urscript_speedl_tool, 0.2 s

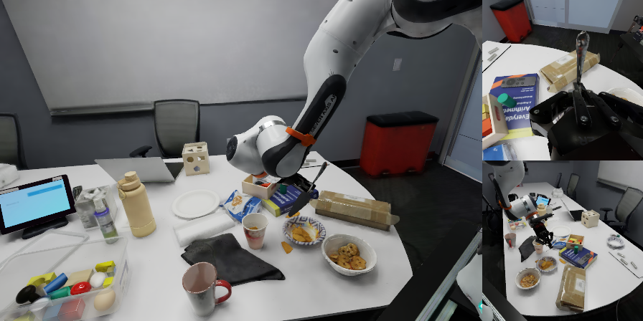R 209 434 693, 74 59 33, 38 3 -92, 7. Camera 630, -3 42 91, 100 7 0

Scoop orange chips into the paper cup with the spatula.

speedl(in_tool([0.025, 0.055, 0.125, -0.22, 0.01, 0.22]), a=5)
rq_move(254)
